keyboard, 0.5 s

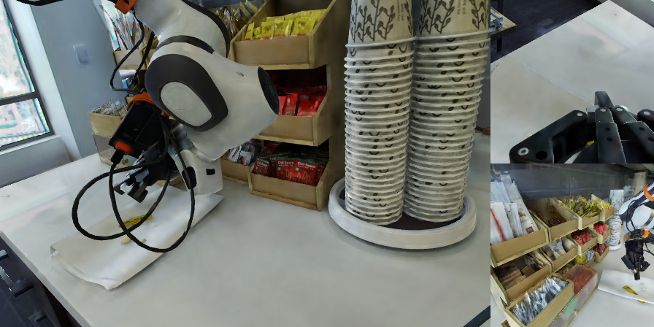R -262 248 542, -84 48 27, 12 -32 94, 0. Camera 333, -5 38 92, 99 12 0

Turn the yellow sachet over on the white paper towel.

> a7 f6 s1 k1 q2 l12 z53
